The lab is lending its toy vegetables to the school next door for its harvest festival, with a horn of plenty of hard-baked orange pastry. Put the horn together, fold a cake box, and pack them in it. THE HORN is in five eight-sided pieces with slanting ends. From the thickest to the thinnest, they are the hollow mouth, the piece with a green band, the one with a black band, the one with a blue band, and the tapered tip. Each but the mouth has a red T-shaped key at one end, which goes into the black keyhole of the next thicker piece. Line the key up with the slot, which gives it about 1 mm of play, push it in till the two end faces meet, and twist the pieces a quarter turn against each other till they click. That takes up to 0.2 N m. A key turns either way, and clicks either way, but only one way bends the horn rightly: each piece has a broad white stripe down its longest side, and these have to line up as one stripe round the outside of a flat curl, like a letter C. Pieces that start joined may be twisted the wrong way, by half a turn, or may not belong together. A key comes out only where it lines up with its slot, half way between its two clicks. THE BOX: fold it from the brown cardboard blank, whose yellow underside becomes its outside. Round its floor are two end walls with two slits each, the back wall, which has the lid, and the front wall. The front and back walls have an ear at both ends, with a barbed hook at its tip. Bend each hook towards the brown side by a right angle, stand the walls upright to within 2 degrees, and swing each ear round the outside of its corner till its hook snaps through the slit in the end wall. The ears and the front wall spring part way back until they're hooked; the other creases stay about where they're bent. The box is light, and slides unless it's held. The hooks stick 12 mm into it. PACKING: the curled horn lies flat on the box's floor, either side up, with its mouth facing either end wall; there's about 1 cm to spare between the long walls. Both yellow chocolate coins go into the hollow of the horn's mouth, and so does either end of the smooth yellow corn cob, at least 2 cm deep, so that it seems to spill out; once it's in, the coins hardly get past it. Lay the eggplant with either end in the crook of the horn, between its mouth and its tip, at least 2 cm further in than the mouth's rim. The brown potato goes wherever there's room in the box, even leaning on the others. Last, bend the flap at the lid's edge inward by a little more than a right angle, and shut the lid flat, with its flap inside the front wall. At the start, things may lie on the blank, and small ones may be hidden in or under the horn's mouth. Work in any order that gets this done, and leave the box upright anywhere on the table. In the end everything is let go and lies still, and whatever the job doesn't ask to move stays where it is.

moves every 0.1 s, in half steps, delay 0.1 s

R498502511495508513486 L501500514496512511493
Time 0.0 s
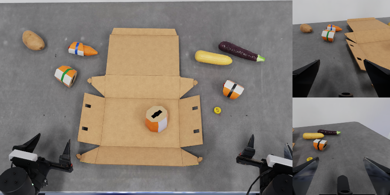C563 R585686309522523595597504476088 L432692317520530593598502478089

R498504521491518524486 L500500531494522520493
R504496528492526532491 L506492540497532525495
R506490529495530534500 L509482543502536528500
R504492530495528534500 L506486542500538529500
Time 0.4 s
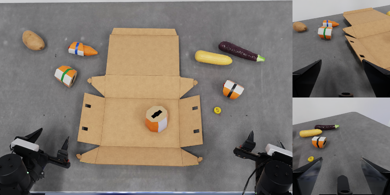C563 R583688314527537589592517465074 L432693323528540587593511464082

R502496530495528534500 L504490540498538529500
R504498528493528534500 L506494540498536529500
R502500528491528535500 L505498538496536529500
R501504526489528535500 L503502536493534528500
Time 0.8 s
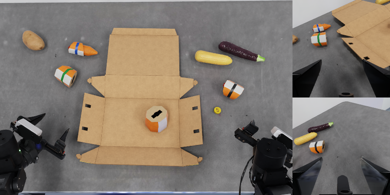C563 R583688320531549582580533450074 L432692331538549579580525446082

R501506524486528533500 L503504534491534528500
R500508522486528533500 L503506534491536528500
R498510523486526533500 L504506532491536528500
R498510523486526533500 L504506530491536526500
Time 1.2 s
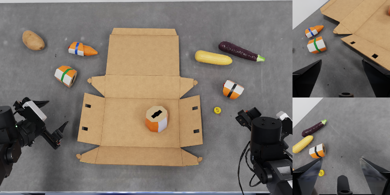C563 R582688325532562572562544435074 L432692339543560568562535430082

R498510523486524533500 L504506530489536527500
R498510523484524534500 L504508530489534527500
R496512521484524534500 L504510530489534527500
R496512521484526534500 L502512530489534527500
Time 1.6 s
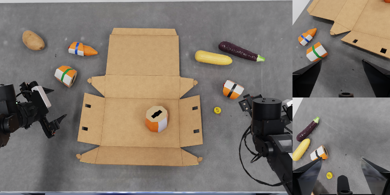C563 R582689331527574562541549423074 L432692346545571555540539417082

R496512521484526534500 L500510531487534527500
R496512521484526534500 L500510529487534527500
R496512521484524534500 L499510527487534527500
R496512519482524534500 L501512524487534527500
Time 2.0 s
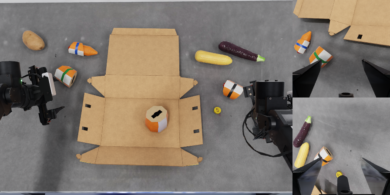C563 R581690336519583552518549415074 L432692354541581542516539409082

R496512519482524534500 L501512526487534527500
R494514520482524534500 L499512527485532527500
R494514520482524534500 L499512527485532525500
R494512520482524534500 L499514525485532525500
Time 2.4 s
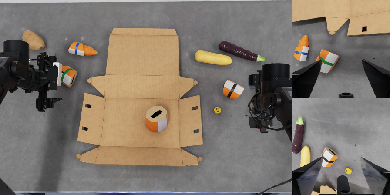C563 R580691342507590543495543410074 L432692361533590530491535407082

R496512519482524534500 L498514523485534525500
R495514517480524533500 L498514523485534527500
R493514518480524533500 L496514523483534528500
R493514518480524535500 L496514523483534526500
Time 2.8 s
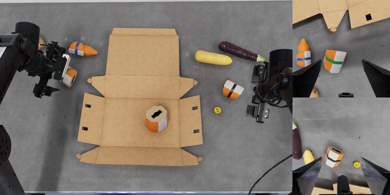C563 R579692347493594535473532409074 L432693369521596520467526409082

R493512518482524534500 L498514521483532526500
R495512507486516521500 L499514504485522517500
R495512503487514519500 L498514502487518515500
R497510505487514519500 L497514505486518513500
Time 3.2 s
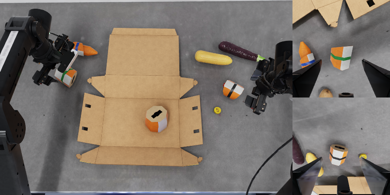C563 R578692351482593530459521411074 L431693373511598513451517414082

R497512507485514519500 L498516509486518513500
R496512503487510515500 L500516500486516511500
R495512503487510515500 L498516492489510506500
R497510505487512517500 L500514488490506502500
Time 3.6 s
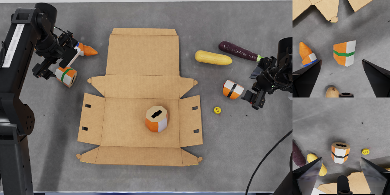C563 R577693353474592528451512414074 L431693377505599510443511418082

R497512507487514519500 L500514488492502500500
R497512505487512517500 L500514490492502500500
R498512498490508510500 L500514490492502500500
R499510494491504506500 L500512490492502500500
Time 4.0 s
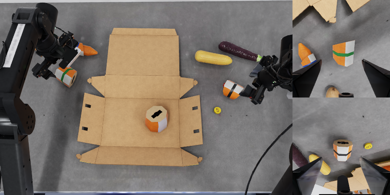C563 R577693356467591527445505417074 L431693376505599509443510419082

R498510492493502504500 L500512492494500499500
R498510492494500501500 L501506496
R500512492494500501500
R500512492494500501500
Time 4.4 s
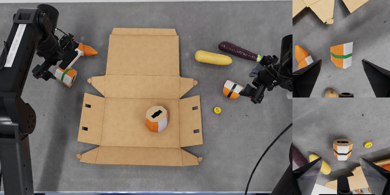C563 R577693356467591526444504417074 L431695375504600507442508419082

R501508494
R499504496
hold
hold
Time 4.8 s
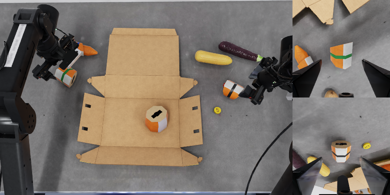C563 R577694355466591525444502417074 L431695375505600507442508419082

hold
R491526506 L500526502496500503500
R484544511 L498546502493502505500
R481550516 L498556502493502507500
R487532515 L498540502495502507500
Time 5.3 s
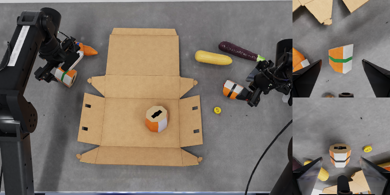C563 R575701356466591523444500417074 L431702375503600502442504418082

R491524514 L499528504499500506500
R492524510 L497524505
R491524508 L497524505
R493520507 L499520504
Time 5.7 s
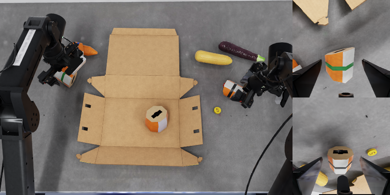C563 R573705357466591524444500417074 L431706375502600502442502418082

R496516509 L498518502
R496514509 L498516502
R495514507 L498516502499502504500
R495516505 L498514502
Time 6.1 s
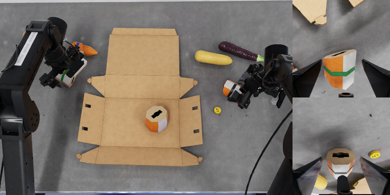C563 R572707358466591524444501417074 L431709375502600501442502418082

R497512505 L498512500
R499506504 L498506500
R501502504 L498502502
R500502502502502498460 L498502502500500502460
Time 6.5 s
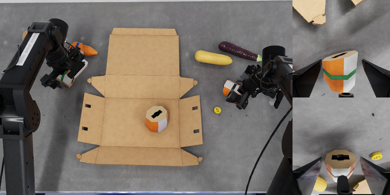C563 R571709358465591524444500417074 L431711375501600501442501419082

R500502502502502498460 L498502500500500502460
R500500502500500500460 L498500500500500502460
R502498502500500500460 L498500500500500502460
R500498500500500500460 L498500500500500502460
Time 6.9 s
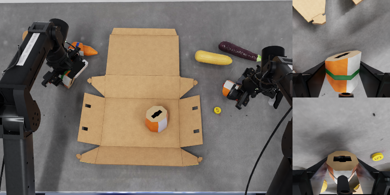C563 R571709359466591525443501418049 L431711375501600501442501419057

R500502498500500500460 L498500500500500502460
hold
hold
hold
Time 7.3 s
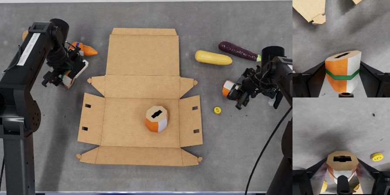C563 R571710359466591524443501418049 L431711375500600501442501419057

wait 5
R482466504505498503490 L506466501506502499490
R465432507509494504490 L511432504513502495490
R443430511514492507490 L521428504519504494490
R429446514516490511490 L529442504523504491490
R431468512515490511490 L532462506523504491490
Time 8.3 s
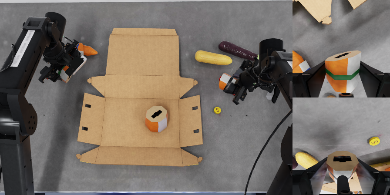C563 R563700361463588529447506415049 L433700376500599511441509420057

R430472516516490511490 L531468510524504489490
R426470519520490510490 L531466512528504488490
R422470520523488512490 L533466514530504488490
R448476515516492509490 L527476513521504492490
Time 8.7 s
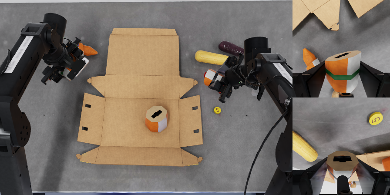C563 R550696363456582536453512413049 L437696376505597525440523424057

R450476516516494509490 L527474513521504492490
R440476516516492509490 L528474509525504491490
R422470518520488510490 L533466512529504490490
R444476513516490509490 L527470515523504491490
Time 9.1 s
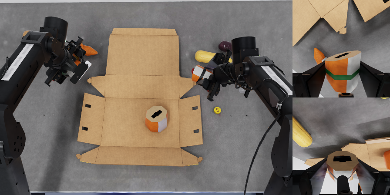C563 R539693365450577540457519412049 L441692377508592538439534429057

R448476515516492509490 L525472513523504491490
R440474518518492511490 L527470511524504489490
R422470520523488512490 L533462514528506488490
R444476513516492509490 L527468513523504491490
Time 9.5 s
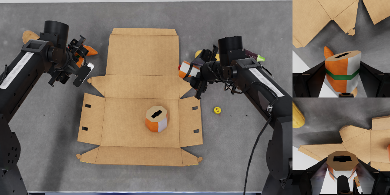C563 R528689368444570545461526412049 L444688379511586549439545435057

R448478515514492509490 L527470513523504491490
R440478516516490509490 L529468511525504491490
R424474519521488512490 L531460514531506490490
R444480513516490509490 L525466513525504491490
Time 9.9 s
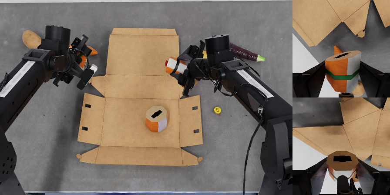C563 R517686370439563548464532412049 L449684379515579559439555443057

R446480517516492509490 L525466513525504491490
R438478518518490509490 L529464511527504491490
R422474520520488510490 L533458512531506490490
R445482513514492509490 L523462514523504493490
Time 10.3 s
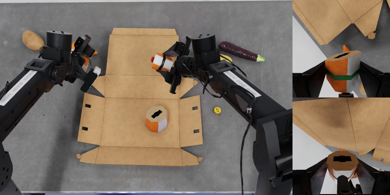C563 R506683372433555549468539413049 L453681380519570569440564452057

R448480516516492509490 L523464514523504493490
R439478520518490509490 L525462511527504493490
R422474520522488510490 L531456512533504489490
R445482511516490509490 L521460512525504493490
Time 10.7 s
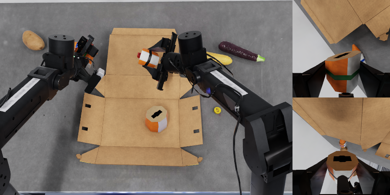C563 R495680375427547550471545416049 L457677381523560577441571462057

R450480514516492509490 L521460512525504493490
R444478517516492509490 L522460510527504493490
R434476517518490509490 L526458509529504492490
R441482510516490507490 L522458510525502493490
